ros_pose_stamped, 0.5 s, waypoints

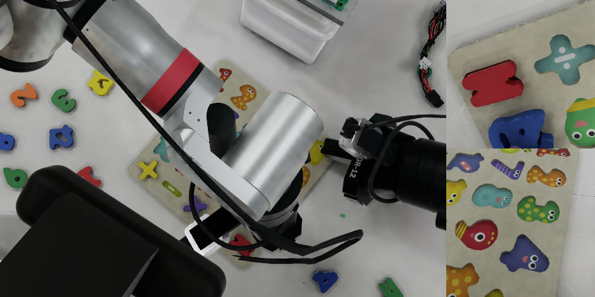R 354 -102 30, -11 81 -58, 99 13 0, 0. L 220 -65 41, -11 -15 -98, 44 88 -18, 37. Camera 148 -45 826, 15 10 -98, 54 -84 0
right_pose: {position: {x: 0.3540, y: -0.1016, z: 0.0305}, orientation: {x: -0.584, y: -0.670, z: -0.303, w: 0.345}}
right_gripper: {position: 0.0000}
left_pose: {position: {x: 0.2196, y: -0.0650, z: 0.0407}, orientation: {x: -0.230, y: -0.969, z: 0.086, w: 0.035}}
left_gripper: {position: 0.0371}

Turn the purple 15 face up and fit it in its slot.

right_pose: {position: {x: 0.3542, y: -0.1017, z: 0.0308}, orientation: {x: -0.584, y: -0.670, z: -0.303, w: 0.344}}
left_pose: {position: {x: 0.2544, y: -0.0726, z: 0.0348}, orientation: {x: -0.408, y: -0.910, z: 0.017, w: -0.067}}
left_gripper: {position: 0.0261}
